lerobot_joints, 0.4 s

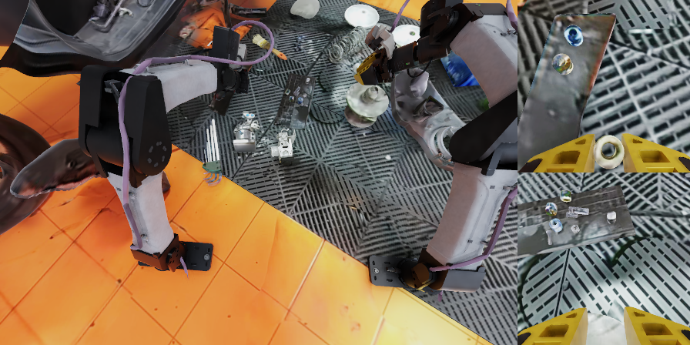R joints 1 146 138 -62 -42 -59, 555 -193 112, 24 67 -70, 93 -37 -3, 24. L joints -14 128 93 -14 -4 -5, 559 185 60, 65 -9 -76, -12 -99 1, 17. Camera 75 68 565, 30 5 -95, 7 -100 -3
{"right_j1.pos": 0.5, "right_j2.pos": 146.3, "right_j3.pos": 138.1, "right_j4.pos": -62.4, "right_j5.pos": -42.0, "right_j6.pos": -59.2, "right_grip.pos": 25, "left_j1.pos": -13.7, "left_j2.pos": 128.0, "left_j3.pos": 93.1, "left_j4.pos": -14.5, "left_j5.pos": -4.2, "left_j6.pos": -5.3, "left_grip.pos": 18}

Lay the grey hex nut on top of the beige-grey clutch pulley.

{"right_j1.pos": 6.0, "right_j2.pos": 144.1, "right_j3.pos": 132.5, "right_j4.pos": -54.2, "right_j5.pos": -43.6, "right_j6.pos": -56.8, "right_grip.pos": 25, "left_j1.pos": -10.1, "left_j2.pos": 125.4, "left_j3.pos": 92.2, "left_j4.pos": -13.2, "left_j5.pos": -1.7, "left_j6.pos": -1.8, "left_grip.pos": 0}
